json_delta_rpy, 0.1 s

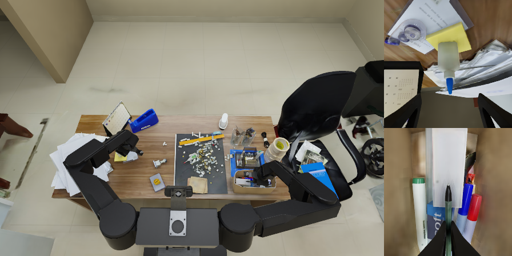R 301 -411 67, 0 17 -98, 100 -3 0, 6. L 476 379 133, 19 56 -81, -94 33 0, 68. Camera -108 -45 1263, 54 0 -84, 1 -100 0

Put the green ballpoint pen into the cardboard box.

{"right": {"position": {"x": 0.3, "y": 0.3, "z": 0.2}, "grip": 0.26}, "left": {"grip": 0.69}}
